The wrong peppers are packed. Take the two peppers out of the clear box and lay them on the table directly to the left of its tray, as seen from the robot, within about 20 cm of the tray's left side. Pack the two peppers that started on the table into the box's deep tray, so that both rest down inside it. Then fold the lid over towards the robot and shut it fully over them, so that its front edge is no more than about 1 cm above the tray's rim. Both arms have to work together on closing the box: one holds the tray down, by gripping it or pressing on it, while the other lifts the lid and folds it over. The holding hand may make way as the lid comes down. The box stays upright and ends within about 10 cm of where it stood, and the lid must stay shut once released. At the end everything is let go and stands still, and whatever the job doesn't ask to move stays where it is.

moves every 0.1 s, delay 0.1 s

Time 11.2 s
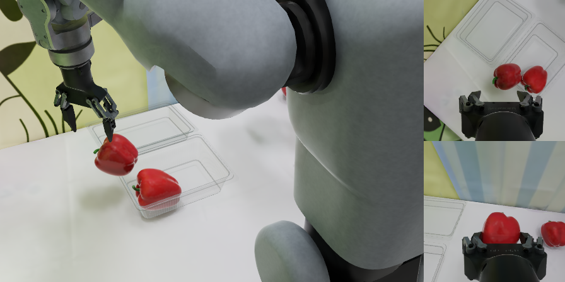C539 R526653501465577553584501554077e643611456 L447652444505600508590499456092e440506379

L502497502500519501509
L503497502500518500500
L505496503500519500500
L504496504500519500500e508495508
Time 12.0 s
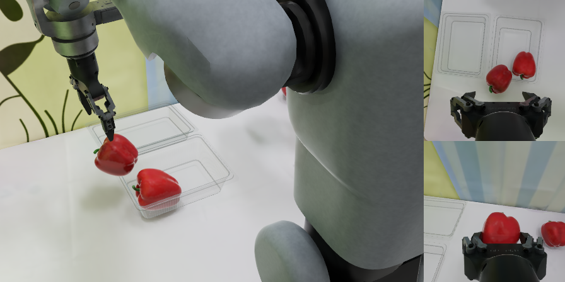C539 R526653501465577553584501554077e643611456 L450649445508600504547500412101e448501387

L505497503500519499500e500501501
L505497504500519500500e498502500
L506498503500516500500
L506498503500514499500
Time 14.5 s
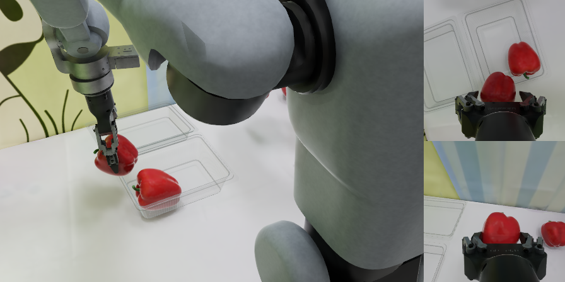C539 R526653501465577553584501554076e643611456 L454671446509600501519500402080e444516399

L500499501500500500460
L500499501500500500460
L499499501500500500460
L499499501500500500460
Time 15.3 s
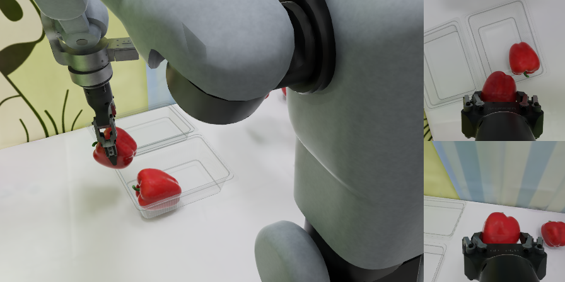C539 R526653501465577553584501554076e643611456 L453665447509600503522500403069e443513395

L481491488499483500490e484499474
L482494490500483499490
L481495491500484500490
L480496490500484500490
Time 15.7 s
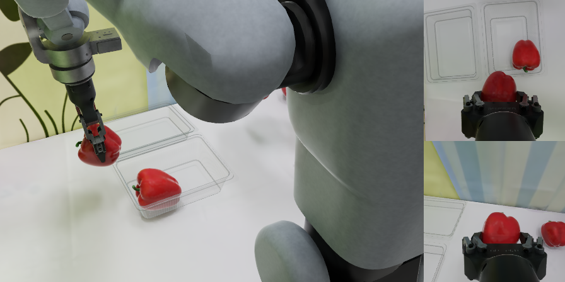C539 R526653501465577553584501554076e643611456 L445662443508600504546499411069e439512387

L487497495500490500490
L488498495500492500490
L489497496500491500490
L488498495500491500490
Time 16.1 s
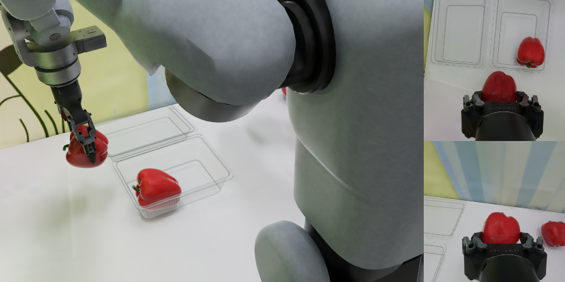C539 R526653501465577553584501554076e643611456 L440661441508600505558499419069e437512383

L491498497500493500490
L493498497500496501490
L494498498500496501490e495502492
L495499497500496500490e495503491
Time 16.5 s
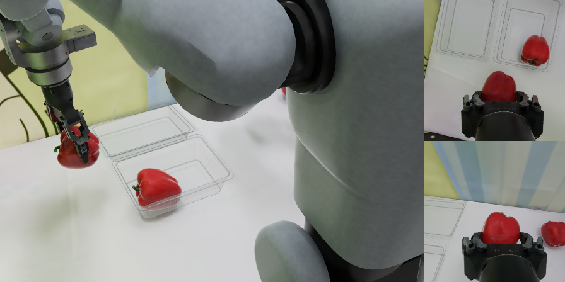C539 R526653501465577553584501554076e643611456 L437660440507600506565500424069e435513380

L496499497500496499490
L495498498500495500490
L494499498500496500490
L497500499
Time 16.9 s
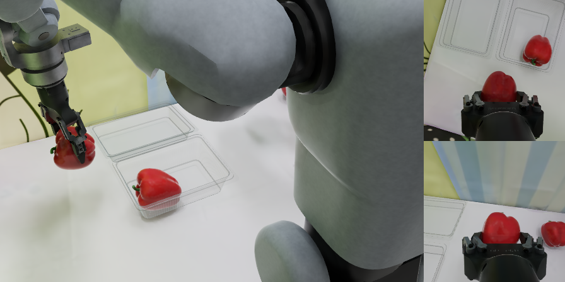C539 R526653501465577553584501554076e643611456 L435660439507600506569500427069e434513378

L498500499
hold
hold
R494499497500498501490e499499502
R478497489500493502490e493495509
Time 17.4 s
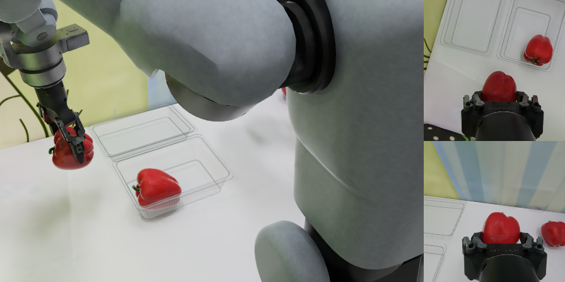C539 R526653501464577553584501554076e642610458 L435660439507600506569500428069e434513378

R457495479500487504490e485489518
R443494468501481506490e478483525
R438494459502477505490e475476530
R441497451502474503490e470469533
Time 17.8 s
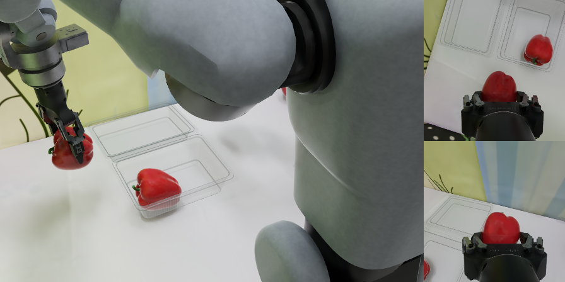C539 R503651487446574541566507575076e635603466 L435660439507600506569499428069e434513377

R449501448502472501490e469463533
R464508450502473499490e471458530
R478513457503475497490e473455526
R491517466504478495490e476456521
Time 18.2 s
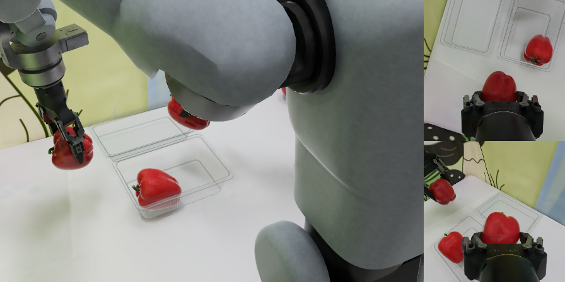C539 R486653464434573517531506595076e624589478 L435660439507600506569499428069e434513377

R500517477503482494490e480461516
R505515487503486495490e486469511
R505509497502492497490e492480506
R503505500e497492502
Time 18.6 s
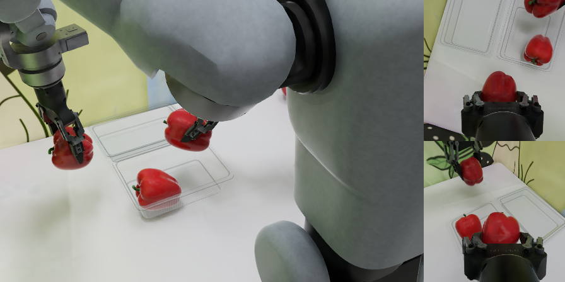C539 R487658455436577506511502599076e617576483 L435660439507600506569499428069e434513377

R500501502
hold
R499500502
R499500502
hold
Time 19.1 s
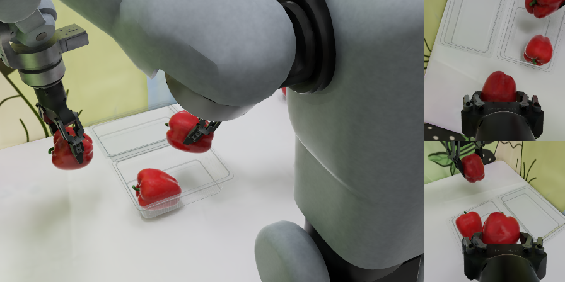C539 R487659456436577506511501599076e617575483 L435660439507600506569499428069e434514377

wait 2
R499509500 L500506500500496500490
R498517500 L500511499500491500490
R500527499e488501501 L501518497500487500490
R500530500e487500501 L501522498500485500490
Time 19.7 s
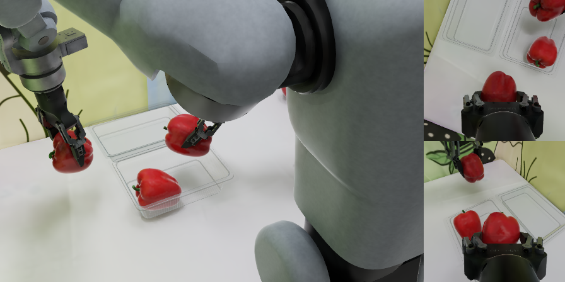C539 R486664456436576506511502599076e615577483 L434663439506600508578500437069e432516378

R502528501 L502527497499486500490e497515513
R502526501 L502530498500488500490e499515517
R502524499 L500530498500494501490
R501521499 L500530497
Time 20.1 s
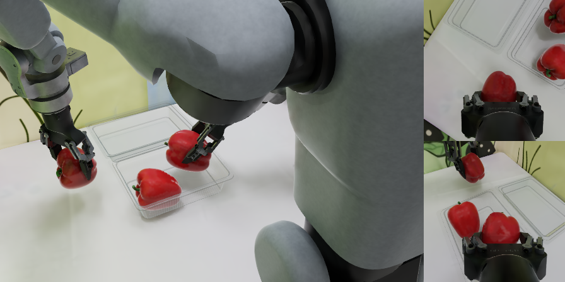C539 R486674456436577506511501599076e612579483 L435675438505600508587500451069e431523382

R501516500 L501523501
R501513499 L500518501
R501511500e494502500 L500514502
R501511499e494502500 L500512501e504505513
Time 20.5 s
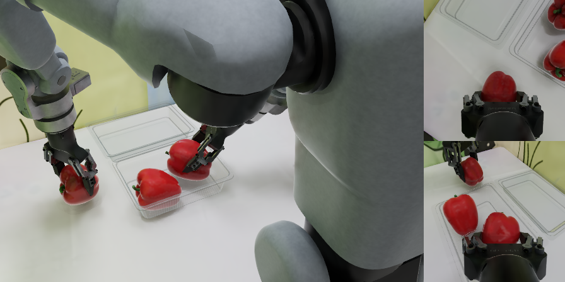C539 R486679456436577506511501599076e610581482 L435683438505600508587500451069e430528386

R501507500500500499514 L501506501500500500516e504501510
R500502500501500500511 L499502499499500500516
R501501499500500500509 L499501499499500500514
R501501499 L500502499500500500505
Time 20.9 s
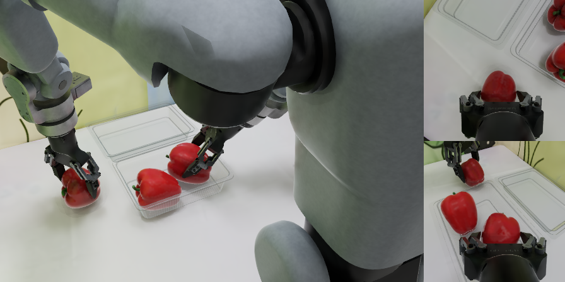C539 R486681457436577506511501599086e609581482 L435684439505600508587500451083e431529388

R501501498 L501502499
R501501499 L501501498
R501501499
R501493499 L501489499499500500518
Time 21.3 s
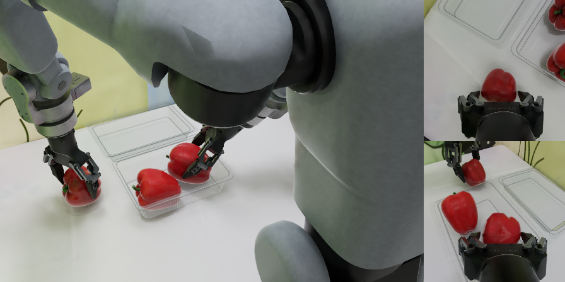C539 R486681456437577506511501599086e610580483 L435684438505600508587499451086e431527387

R501486499 L501477499500500500518
R499475501 L509463499501496500513
R499469502 L518456492500491500500
R498464502501500501515 L531457488500487499500
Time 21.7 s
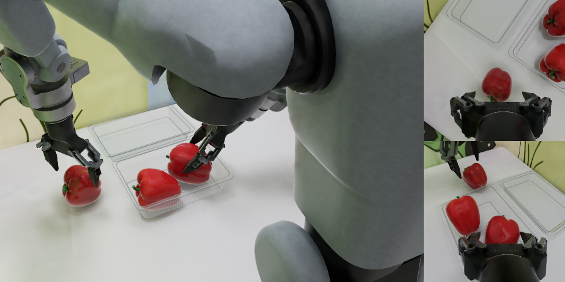C539 R486673456437577506511502599086e611577483 L437671437504600508591500458101e433519382

R499463501501500501515 L539462484500484499500e513465481
R499462500500500501511 L543465482500484499500e519463487
R499462501e501469505 L540464482499485500500
R498467502e498468504 L533470483499487500500
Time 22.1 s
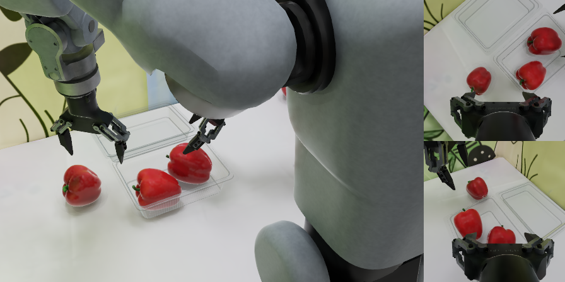C539 R486659456437577505512503599101e613570485 L452656431502600509599499483101e438506374

R499473502 L528475487500490500500e525469496
R500487499 L516487492500495500500e520478504
R499495500 L503496496
hold
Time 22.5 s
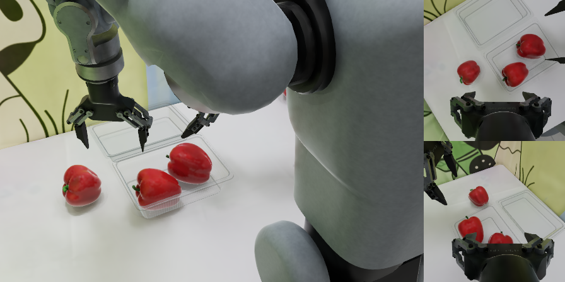C539 R486653456436577506511502599101e613563485 L459649428501600509600500492101e444498372

hold
hold
R502501502e500497500
R509507505499502498500e501492500
R518514510498503496500e503486500
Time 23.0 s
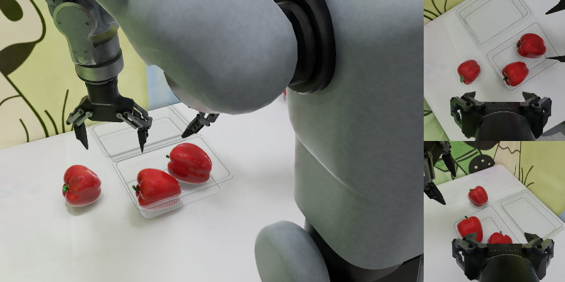C539 R489655457438578506513503599101e614560485 L459649428501600509600500492101e444498372

R527520518498505495500e505479500
R536525527497508494500e508473499
R545526535497510493500e510468498
R552524544497512493500e511465496
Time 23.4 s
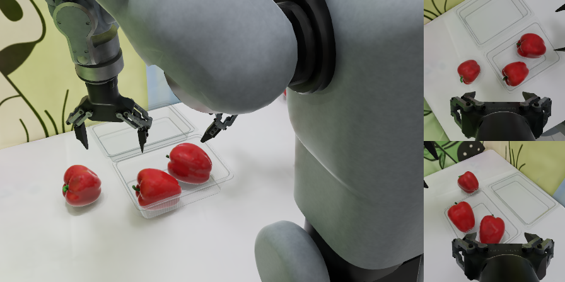C539 R501663465444583508522506597101e616551485 L459649428501600509600500492101e444498372

R558521552498515494500e513463494
R563516560500517495500e514463492
R567510563500519496500e515463490
R569503566502520497500e515464488
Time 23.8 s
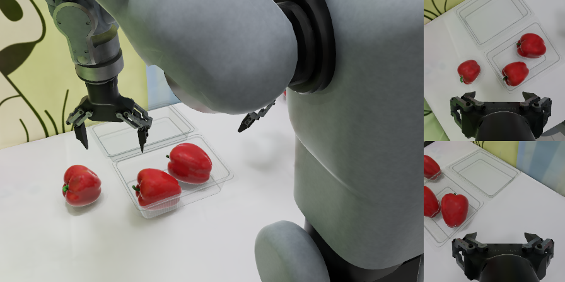C539 R526670486453587517545508589101e621537482 L459649428501600509600500492101e444498372

R570497566503520498500e515467487
R568492561504519499500e515470486
R565488557505518500500e515474486
R559486548505516501500e513478487
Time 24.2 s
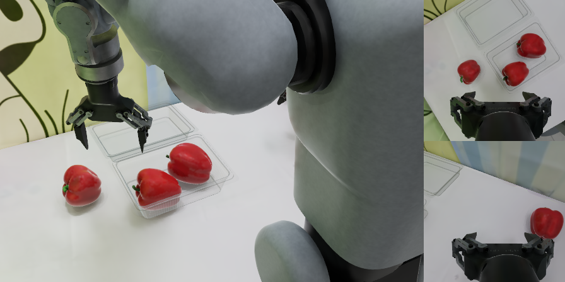C539 R554668510461586533568503573101e627525477 L459649428501600509600500492101e444498372

R550486540505513501500e511482489
R537488529504510501500e508487491
R522492518503506501500e505493495
R509497508e503497498
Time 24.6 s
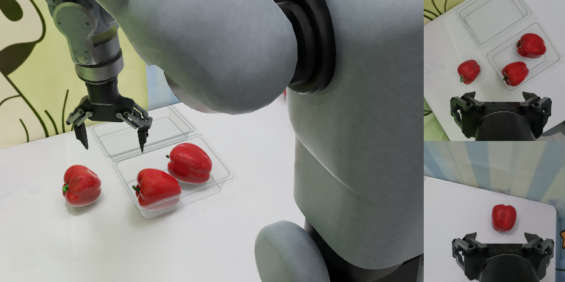C539 R569664522465583543578501562101e630519473 L459649428501600509600500492101e444498372

R502499503
R500499502
hold
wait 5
R496506506500500500489 L509508504
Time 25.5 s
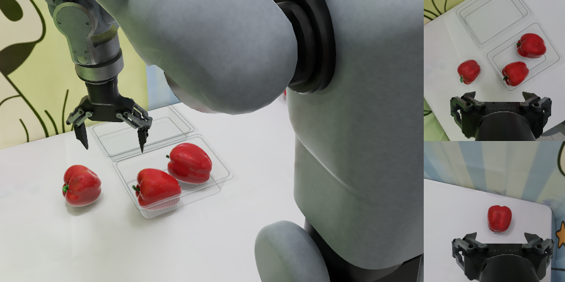C539 R570663523465583543578501562101e630520474 L459649428501600509600500492101e444498374

R492512511500500500489 L517516508
R490514512499499499492 L524522510500502500500e510507540
R490513511 L526523511e513508543
R491511510 L523521509499502500500
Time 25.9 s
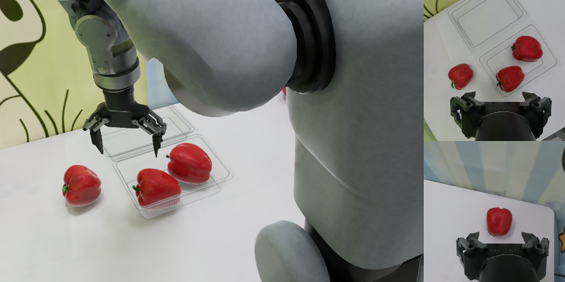C539 R567668528465583543578501562091e627523476 L467657432501600510600500491101e446501384

R491513509 L520523510
R490515511 L519526512
R492511509 L515520509500501500500
R493511507 L507519505
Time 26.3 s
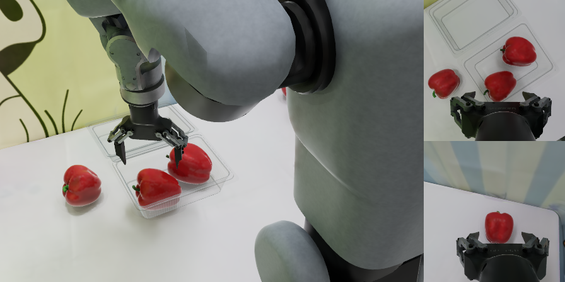C539 R564672532465583543578501562091e623528479 L475666434501600509599500490101e448508397

R492514507 L501523505
R492515507 L500523502
R493514506 L500520503
R494513505 L500518504
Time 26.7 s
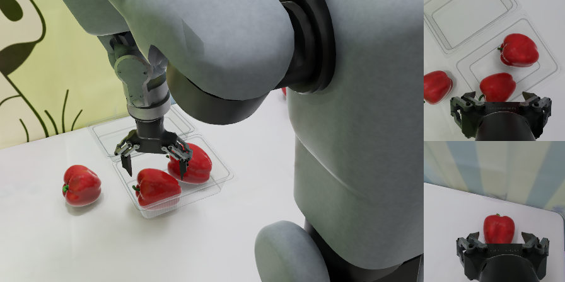C539 R561677536465583543578500562091e620533481 L476675435501600509599500490101e447515402

R494514505 L500517503e493518506
R494513505 L499516504e493517504
R494512504 L500516503
R496507501500500500460 L500509503501501500460
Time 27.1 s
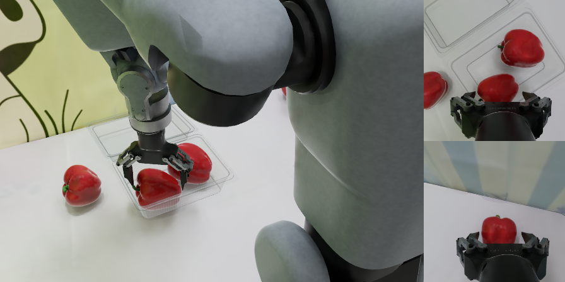C539 R559682538465583543578500562086e618537483 L476682436501600509599500490097e446521405

R498503499500500500460 L500503502501501500460
R498501499500500500460 L500500502500500500460
R499502498500500500460 L500500501500500500460
R499502498500500500460 L500500501500500500460
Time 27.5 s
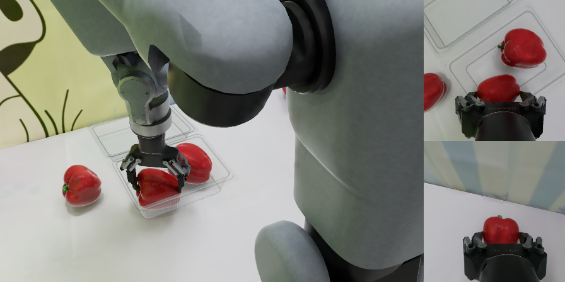C539 R559682538465583543578501562074e617538483 L476682436501600509599500489090e446522406

R499502498500500500460 L500500501500500500460
R499495499 L500490502
R500488499 L500479502
R498477498500499500490 L497467499
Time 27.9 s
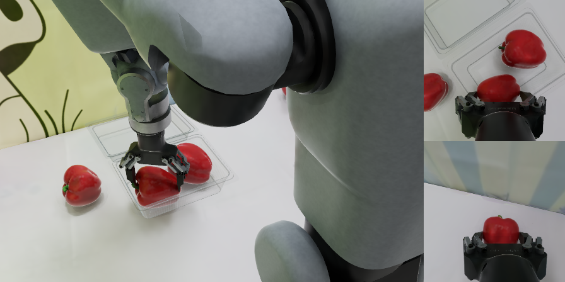C539 R558681538465583543578501563074e617536482 L475678437501600509599500489090e446518403

R497470497500498500490 L495460494
R491467491500494500490 L481463485498500501490e493472461
R486467486500491501490 L470469477497500501490e492475458
R483469481500489501490 L464473474497499501490
